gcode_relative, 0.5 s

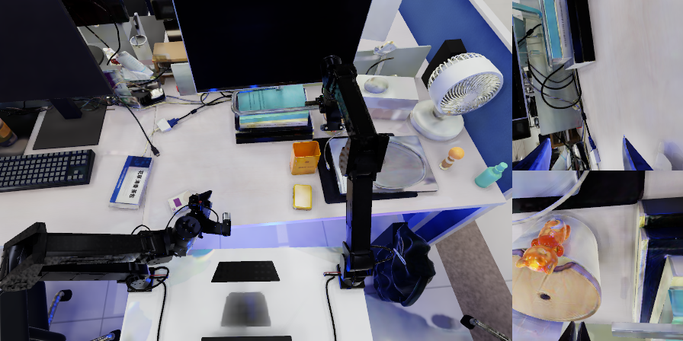R 523 -293 129, 31 -14 -94, 7 99 -12, 0. L 207 105 109, 89 -32 -33, -32 10 -94, 46. Camera -180 -46 914, 51 1 -86, -1 -100 -2

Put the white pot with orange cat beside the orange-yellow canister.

T1 G91 G1 X10.9 Y13.6 Z-9.7 A-0.1 B1.2 C2.1 S0.0
T2 G91 G1 X0.0 Y0.0 Z0.0 A0.0 B0.0 C0.0 S45.1
